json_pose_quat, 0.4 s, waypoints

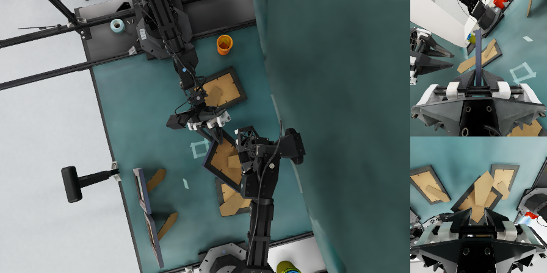R 137 -57 229, -9 -7 -99, -3 -100 8, 33. L 80 7 167, 19 -92 -34, -64 14 -76, 13. Camera 36 2 940, 1 4 -100, 97 -26 0
{"right": {"position": [0.137, -0.057, 0.229], "rotation": [0.038, 0.998, -0.018, -0.047], "gripper": 0.033}, "left": {"position": [0.080, 0.007, 0.167], "rotation": [0.123, 0.333, -0.746, 0.563], "gripper": 0.013}}

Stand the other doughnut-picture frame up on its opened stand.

{"right": {"position": [0.145, -0.015, 0.197], "rotation": [-0.053, 0.964, 0.245, -0.089], "gripper": 0.006}, "left": {"position": [0.047, 0.029, 0.183], "rotation": [0.206, 0.444, -0.746, 0.451], "gripper": 0.000}}
